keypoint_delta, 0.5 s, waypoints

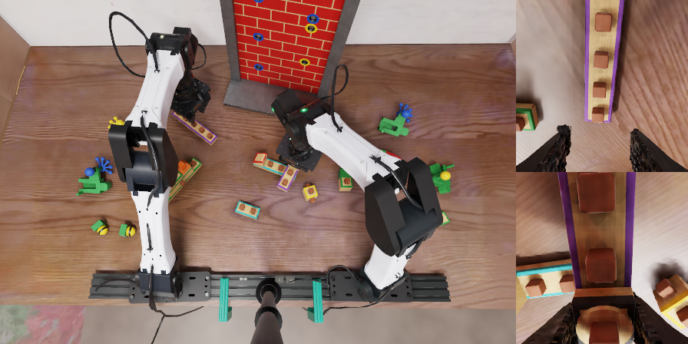R 92 795 312, -2 100 2, 88 3 -48, 31. L -179 772 445, 4 100 -5, 59 2 81, 36. Camera 873, -1 94 34, 100 1 0

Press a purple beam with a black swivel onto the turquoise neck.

R499512497514502488494499498 L482506510495499507497501517
